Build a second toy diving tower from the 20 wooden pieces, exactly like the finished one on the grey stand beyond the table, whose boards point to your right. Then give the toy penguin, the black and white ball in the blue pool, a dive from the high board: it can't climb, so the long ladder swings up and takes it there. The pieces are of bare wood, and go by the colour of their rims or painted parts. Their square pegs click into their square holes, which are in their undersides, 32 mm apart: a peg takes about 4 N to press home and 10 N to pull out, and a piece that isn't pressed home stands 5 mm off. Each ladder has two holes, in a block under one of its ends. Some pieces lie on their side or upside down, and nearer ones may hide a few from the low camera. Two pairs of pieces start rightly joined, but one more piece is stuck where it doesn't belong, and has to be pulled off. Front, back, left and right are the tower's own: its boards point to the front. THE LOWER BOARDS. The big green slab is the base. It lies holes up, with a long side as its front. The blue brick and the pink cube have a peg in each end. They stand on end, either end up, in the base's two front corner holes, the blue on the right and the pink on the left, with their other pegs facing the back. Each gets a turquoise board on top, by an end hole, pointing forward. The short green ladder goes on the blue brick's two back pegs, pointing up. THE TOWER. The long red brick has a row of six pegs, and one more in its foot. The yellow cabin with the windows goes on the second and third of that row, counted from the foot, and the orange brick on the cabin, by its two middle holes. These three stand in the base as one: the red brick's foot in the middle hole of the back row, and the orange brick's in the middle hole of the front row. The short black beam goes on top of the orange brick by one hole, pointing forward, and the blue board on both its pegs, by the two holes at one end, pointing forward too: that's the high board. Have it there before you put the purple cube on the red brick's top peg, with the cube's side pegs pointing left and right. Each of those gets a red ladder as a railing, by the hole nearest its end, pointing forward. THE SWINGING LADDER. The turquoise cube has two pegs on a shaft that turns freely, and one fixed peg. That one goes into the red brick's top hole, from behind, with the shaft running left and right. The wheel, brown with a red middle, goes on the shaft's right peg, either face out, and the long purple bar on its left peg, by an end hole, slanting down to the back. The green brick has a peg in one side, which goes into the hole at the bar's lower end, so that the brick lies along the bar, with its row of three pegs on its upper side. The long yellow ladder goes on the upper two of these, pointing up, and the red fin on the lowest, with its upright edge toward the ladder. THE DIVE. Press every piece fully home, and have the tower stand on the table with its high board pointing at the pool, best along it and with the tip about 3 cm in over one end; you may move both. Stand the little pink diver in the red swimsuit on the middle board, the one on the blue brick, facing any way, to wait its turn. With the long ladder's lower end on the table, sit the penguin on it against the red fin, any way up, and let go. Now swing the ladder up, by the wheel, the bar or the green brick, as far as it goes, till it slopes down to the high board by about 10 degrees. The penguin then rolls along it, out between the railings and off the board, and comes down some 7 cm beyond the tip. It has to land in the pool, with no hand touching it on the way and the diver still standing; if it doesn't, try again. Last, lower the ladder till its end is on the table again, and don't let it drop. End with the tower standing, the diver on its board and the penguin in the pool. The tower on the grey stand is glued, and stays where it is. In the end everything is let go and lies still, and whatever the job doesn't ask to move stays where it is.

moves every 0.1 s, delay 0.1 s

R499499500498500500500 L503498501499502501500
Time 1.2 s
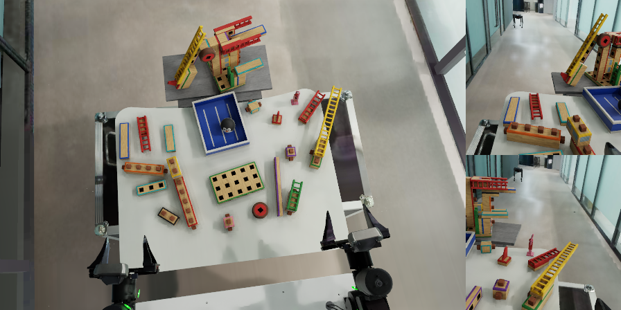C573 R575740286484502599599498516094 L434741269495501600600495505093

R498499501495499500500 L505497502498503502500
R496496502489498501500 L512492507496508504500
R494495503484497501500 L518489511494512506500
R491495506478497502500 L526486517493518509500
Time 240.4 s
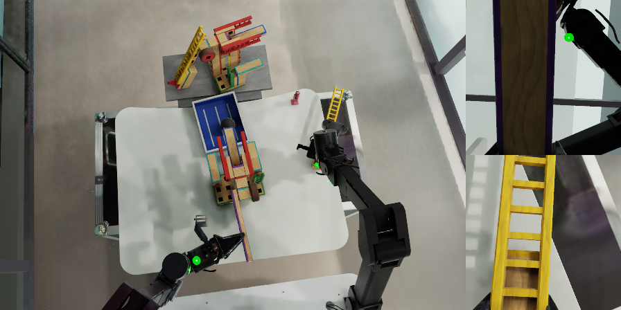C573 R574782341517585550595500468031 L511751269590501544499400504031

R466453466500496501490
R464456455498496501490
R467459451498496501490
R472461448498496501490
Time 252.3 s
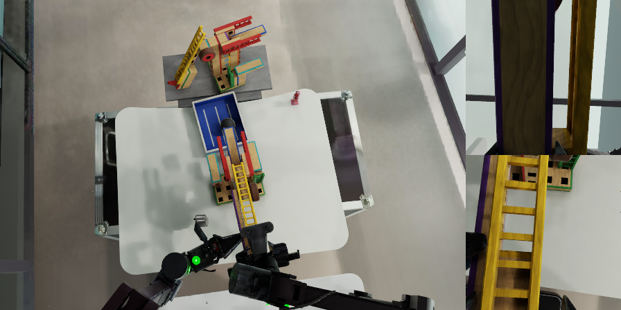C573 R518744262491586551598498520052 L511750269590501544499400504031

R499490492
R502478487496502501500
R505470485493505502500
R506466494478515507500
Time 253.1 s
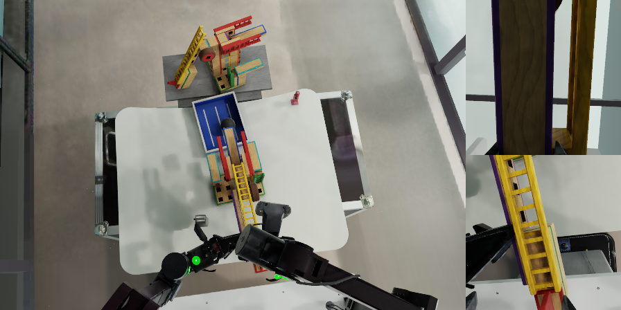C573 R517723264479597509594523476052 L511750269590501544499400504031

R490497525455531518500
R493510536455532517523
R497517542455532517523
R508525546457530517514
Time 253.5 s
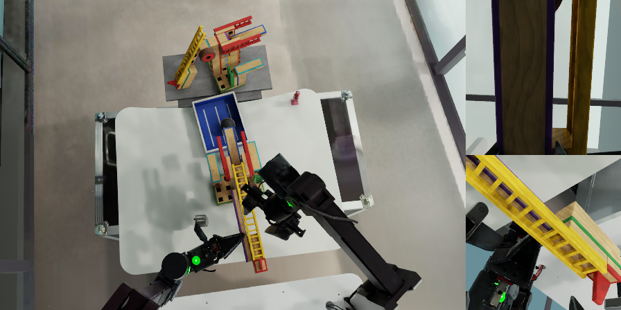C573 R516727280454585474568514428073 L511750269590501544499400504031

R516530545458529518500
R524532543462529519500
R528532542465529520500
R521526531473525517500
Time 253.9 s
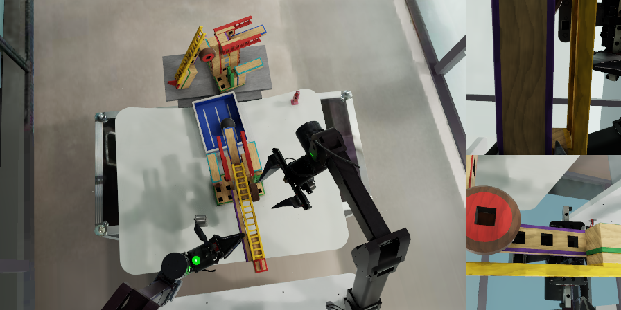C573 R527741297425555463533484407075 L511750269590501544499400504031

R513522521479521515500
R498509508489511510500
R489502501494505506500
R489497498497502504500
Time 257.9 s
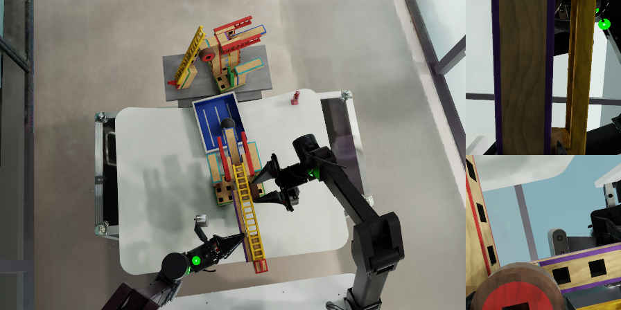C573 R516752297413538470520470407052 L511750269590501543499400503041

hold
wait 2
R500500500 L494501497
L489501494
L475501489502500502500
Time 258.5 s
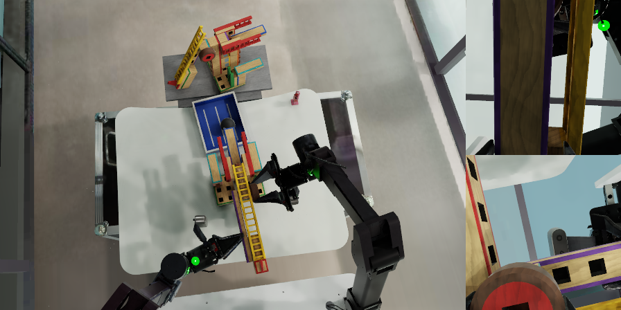C573 R516752297413538470520470407052 L509751269589501545499400504041

L465500484505500504500
L464504495520498516500
L468509508533497528500
R500500500502500500490 L470515514538497536500
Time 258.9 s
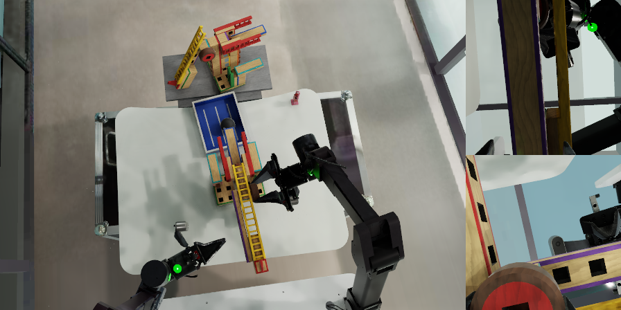C573 R516752297413538470519470407052 L495750268587504549515403482041

R500500500504500501490 L471518513538499538500
R500500500510500502490 L471520509536502539500
R500500500514500503490 L471521506535503539500
R500500501518500504490 L471522502533506539500
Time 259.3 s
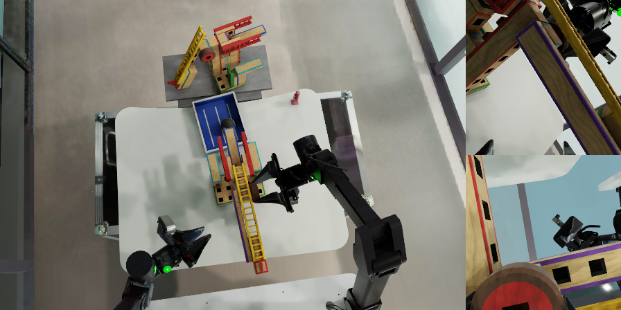C573 R516752297412539474520480404052 L483755273580519557554437444041

R500500501519500504490 L471522500531508538500
R500500501521500504490 L476519497526509533500
R500500501521500505490 L481517495522510529500
R500500501522500505490 L488512495515508520500
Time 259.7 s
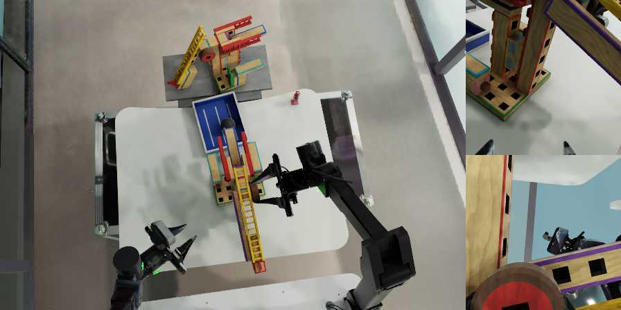C573 R516752298410539484520506402052 L473762274574532560566486426041

R499499501522500505490 L493508496510506513500
R500499501522500504490 L499504496505505506500
R500499501522500504490 L501502497501503502500
R500499502523500505490 L502501497
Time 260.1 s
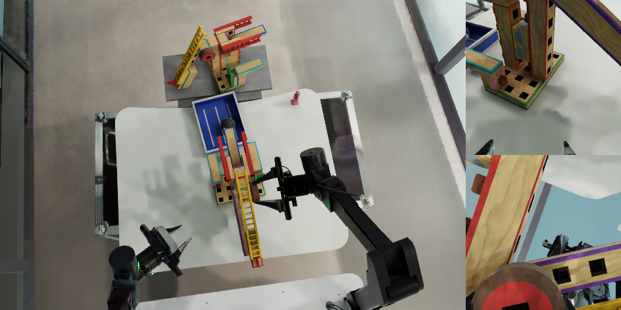C573 R516752298407537494519532407052 L470764273572535560563500423041

R500499501523499505490 L502500497
R500499501523499505490 L502500498
R500499501523500504490 L502500498
R500499502521500504490 L502500498
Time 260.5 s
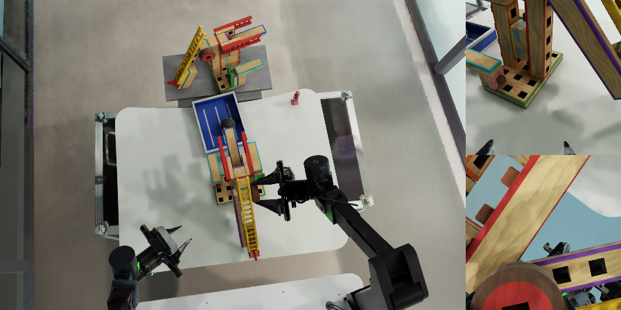C573 R516752298405532503516556419052 L471764273573535559563500422041

R500499502519500504490
R500499501516500503490
R500499502514500502490
R500500502510500501490
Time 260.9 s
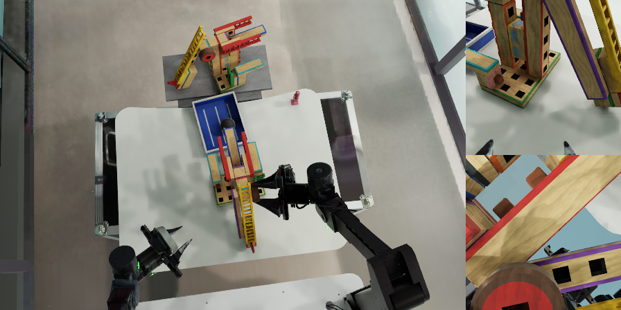C573 R516752298404527508514569429052 L471764272573535558563499422041

R500500502508500501490
R500500501506500500490
R500499501505500500490
R500500501504500500490
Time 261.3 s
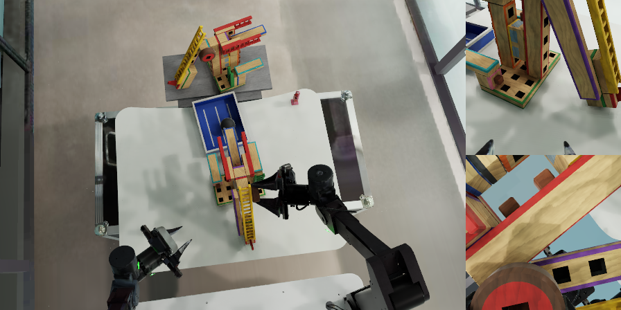C573 R516752298404526509513572432052 L471764272573535558563499422041

R500500501504500500490
R500500501503500500490
hold
hold
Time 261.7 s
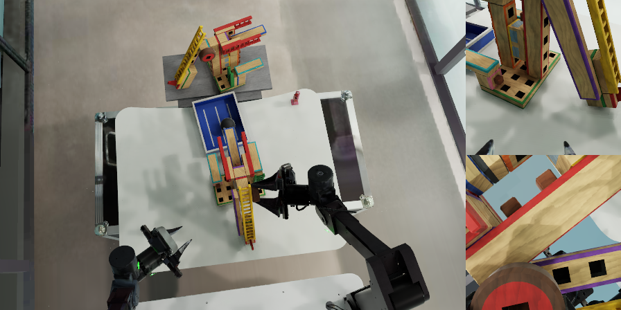C573 R516752298404526509513574434052 L471764272573535558563499422041

R500499501501500500523
R500499501501500500523
R500499500500500500517
R499498497
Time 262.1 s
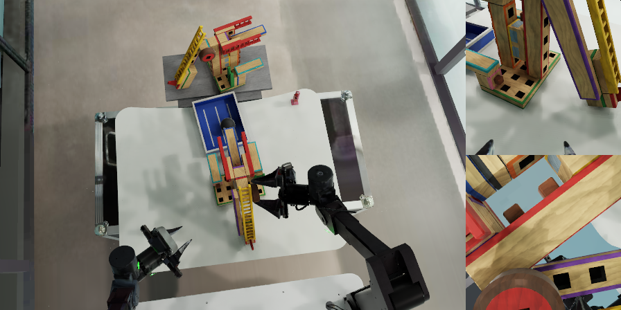C573 R516752299404527512513575435073 L471764272573535558563499422041

R499498497
R500498498
R500499498
R506498497498499501500 L499496501
R512497497497499500500 L499492502
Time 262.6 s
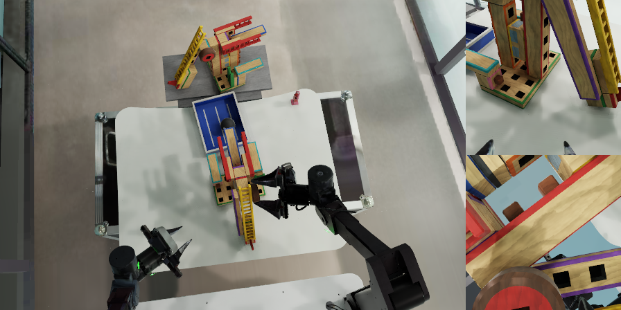C573 R516752298404526510513574434073 L471763273573535558563499422041

R526495500499500499500 L492486516499499502500
R535493502502501498500 L483483529497498503500
R529501528518504490500 L478480546496497504500
R517511551532507482500 L478481555495497504500
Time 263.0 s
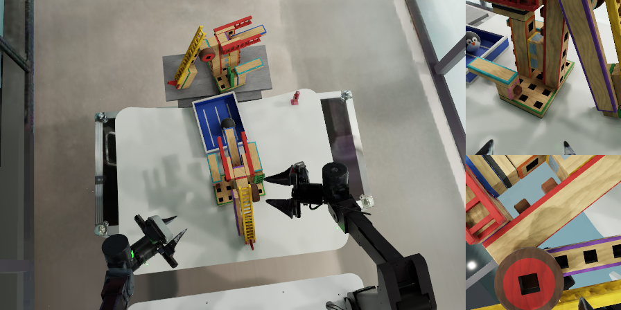C573 R527749302405529515514577438073 L466756284571538560564500424041

R513519567539509476462 L483485563496498504500
R515521570540509473462 L488491566497499503500
R518520570539508470475 L493502568497498503500
R521520571538508468493 L497507569497498504500
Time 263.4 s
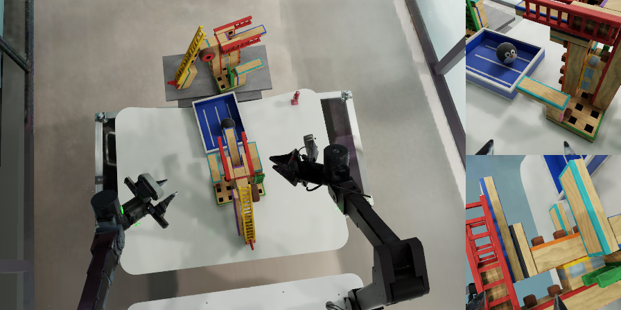C573 R531757327420544540538590476037 L461751310568542559566499425041

R524521569536507465500 L504515568497498504531
R528522568534507463500 L507520567497498503531
R532522566532507460500 L513529563496498503519
R535523564530507458500 L516533561496498503500
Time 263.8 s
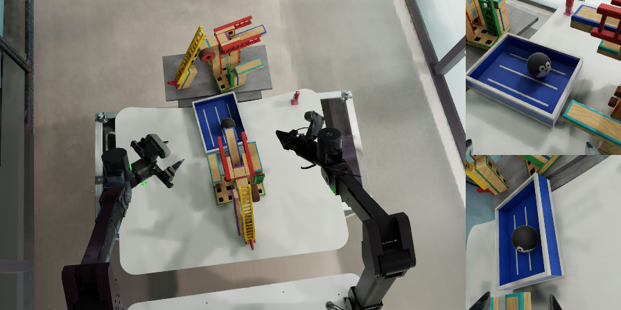C573 R541766351446553566574568506036 L464759336566547558566500425072

R539524561527507455500 L525537555496498504500
R542525558524508453500 L530540550496498504500
R537524548517507460500 L542538537494499506500
R530522540512506468500 L551535527492500508500
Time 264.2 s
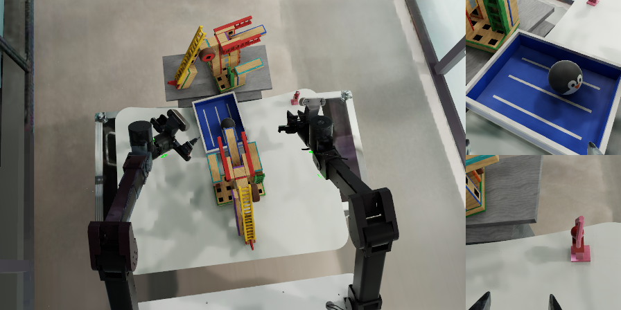C573 R554777372480553583598517512036 L476774355564553556566500425072

R517515528507504482500 L552523512492500508500
R508510519504502491500 L548515500492500508500
R503503510502501497500 L527512500494499506500
R503499505 L511513505497498503500
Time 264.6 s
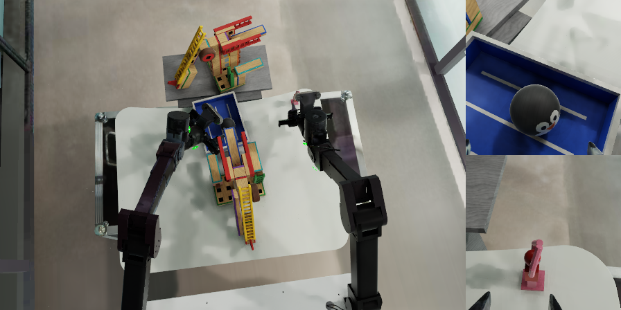C573 R557782379489551585599502512036 L496780357560563549563500422072

R503498502 L499511505499497501500
R503498502 L495506503499497501500
R503498502 L497499503
R502498502 L498499503
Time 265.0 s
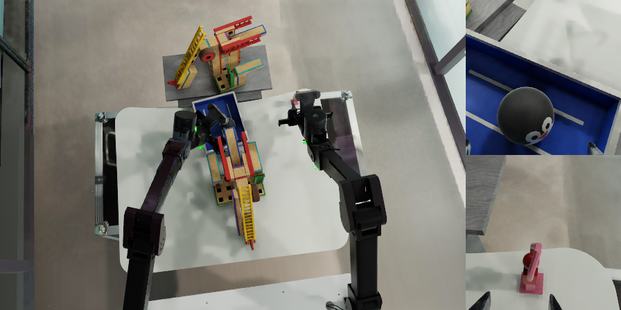C573 R557782379489551586599501512036 L495783358559564549564499423072

R502499501 L499499502
L499501501
hold
hold
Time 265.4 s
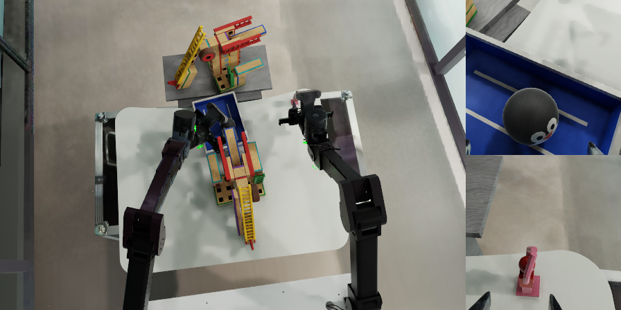C573 R558782380490550586599501511036 L495783359558565549565500424072

hold
hold
R499509508 L506509504
R499517516 L512519509
R499523520 L515524511
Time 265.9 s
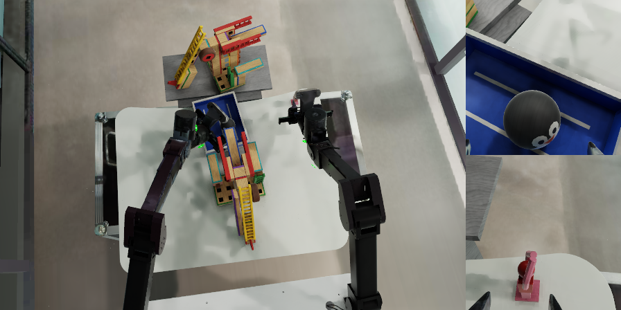C573 R558784383490550586599501511036 L497786361558564550565500424072

R499522520 L516524511
R498515516 L511516510
R497512510 L507511507
R498506505 L502505503
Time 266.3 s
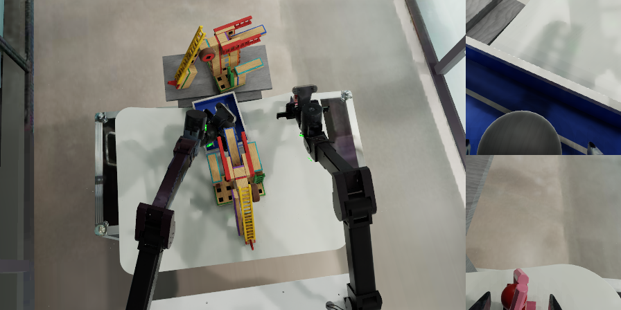C573 R557791389491549586599500511036 L502794364558565549565500424072

R498503501
R499500499499500500464 L499498501500500500461
R498498499500500500464 L498496501500500500461
R498498499500500500478 L498497501500500500474
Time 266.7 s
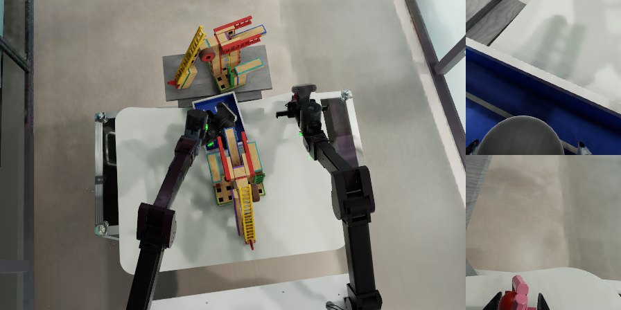C573 R557791390491550586599500510012 L502794364558564550565500424049

R499498499499500500489 L498498500500500500484
R500494499499500500489 L494494501500500500484
R500489499499500500489 L489491501500500500484
R494475496499497500490 L478480500
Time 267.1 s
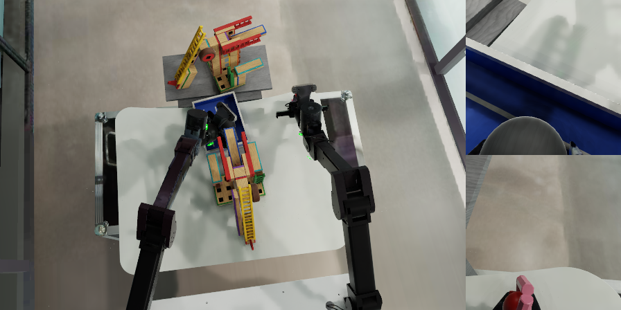C573 R557791389491551586599500510012 L501794364558565549565499424049

R489462494499494499490 L467468501
R472458482498483498490 L456452502
R458463469496473497490 L451443501
R448472458495466496490 L469437489502504499490
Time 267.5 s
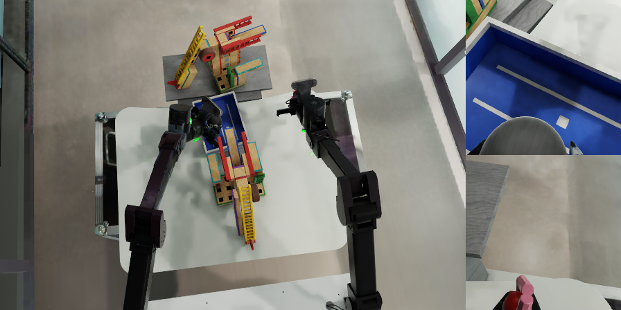C573 R551778385479553582597498526012 L486781365557565550567499425049

R448475453495465497490 L489433479501507499490
R454476449497466498490 L514431469501509499490
R457477446498467499490 L527434462501511498490
R461478443499467500490 L531439458501511498490
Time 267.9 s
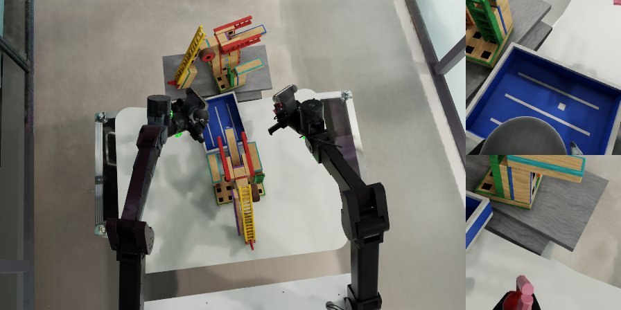C573 R534769368449557565578498563012 L485757357560565547562500421049

R462479440500467502490 L530443456501510499490
R466480438501467504490 L530448454501510499490
R469481436501468505490 L532450452502510500490
R476491446501473505490 L536454451503512500490
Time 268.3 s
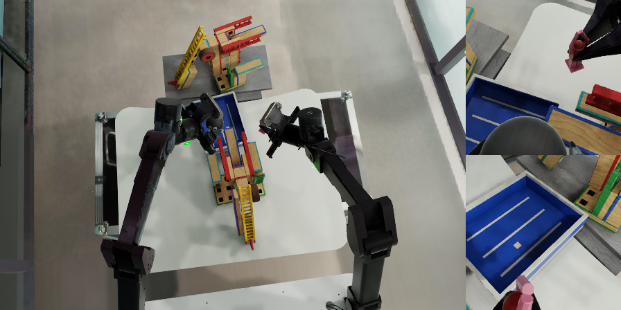C573 R522762347426554541548500588012 L496737341565564540552501415049

R482499456501479505490 L539458450503513501490
R490509474500488503490 L542465450505514502490
R495509488500494502490 L544469450507515504490
R497503496500497502490 L546477450510518506490
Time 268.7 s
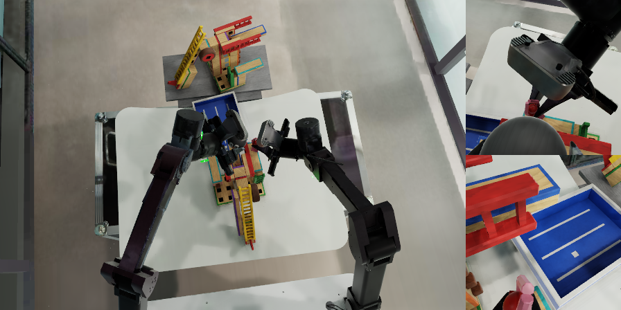C573 R517764337419551529533499594012 L513724323570564532536507407049

R497502495499498502490 L547486450513521509490
R497500494498498502490 L542503449518527514490
R497499495498498502490 L537516447522532518490
R497498495499498502490 L523534449525538523490
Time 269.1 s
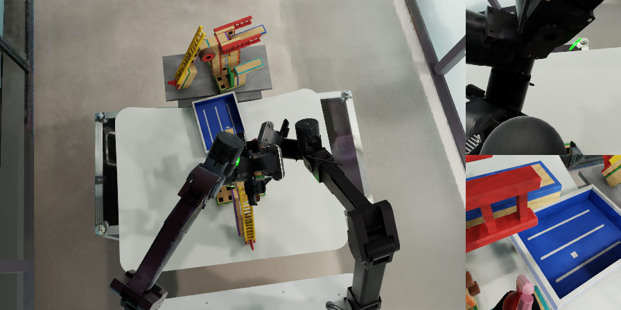C573 R517765337419551529533499594012 L530724303569569521501528404049

R497498495499498502490 L512544452527542526490
R498499496 L497551456527545526490
R499499498 L488552458525547525490
L481551460522549522490
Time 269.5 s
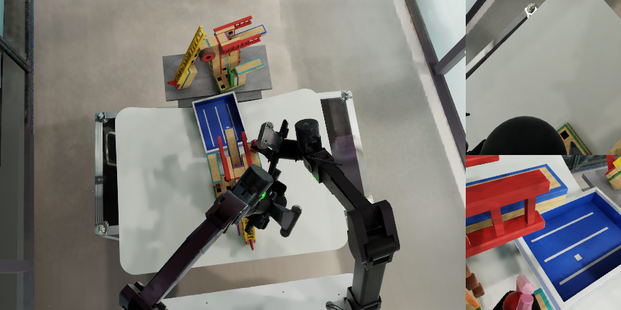C573 R517765336418550527532500595012 L531744285552585509441543432050

L478550461520550521490
L473549461516549519490
L471547462514549517490
L478544473509536512490
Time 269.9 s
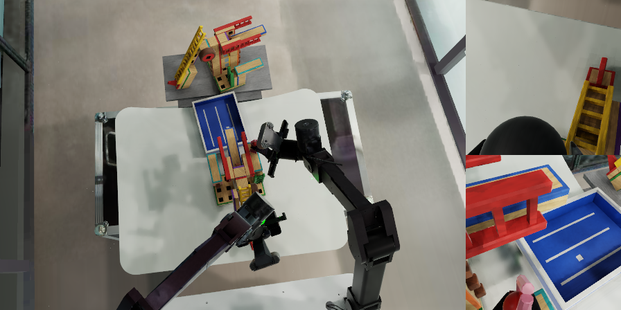C573 R517765336418550527532501595012 L521764269531595499406531488050

L487542485506523507490
L495530496503511502490
L498521499501505500490
L500510500
